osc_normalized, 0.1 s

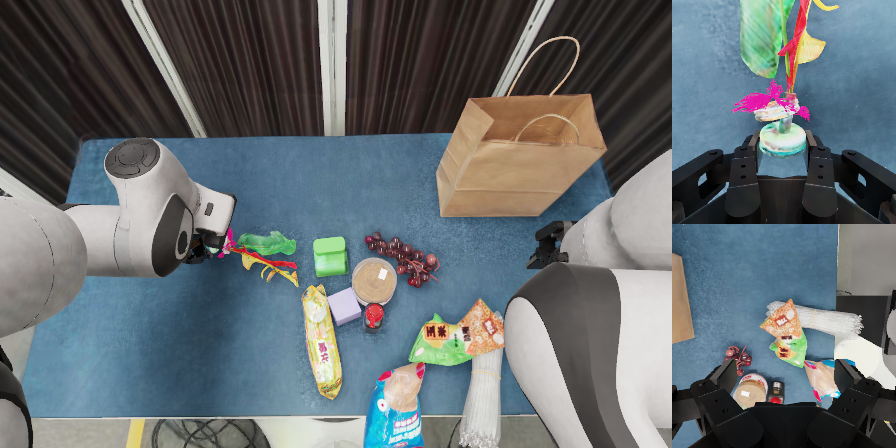R 334 -260 308, 0 -1 -100, -100 0 0, 85. L 498 253 52, 1 0 -100, -99 17 -1, 35. Camera 206 -22 857, 38 3 -92, 2 -100 -2

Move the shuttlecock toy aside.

[0.000, 0.000, 0.000, 0.000, 0.000, 0.000, -1.00, -0.068, 0.011, 0.008, 0.004, 0.001, 0.019, 1.00]
